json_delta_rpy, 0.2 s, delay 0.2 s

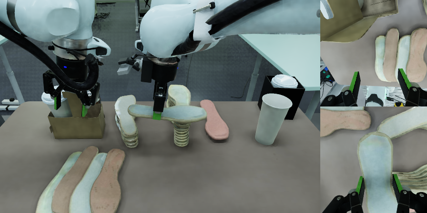R 485 21 162, 0 12 -99, 100 -4 -1, 56. L 451 261 191, -3 22 -97, -14 -97 -22, 73. Camera -81 16 562, 83 0 -56, -1 -100 0

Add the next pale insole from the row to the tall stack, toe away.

{"right": {"position": {"x": 24.5, "y": -21.4, "z": -1.0}, "rotation": {"roll": -1.9, "pitch": -1.3, "yaw": 18.8}, "grip": 0.18}, "left": {"position": {"x": -3.0, "y": -8.0, "z": -5.9}, "grip": 0.82}}
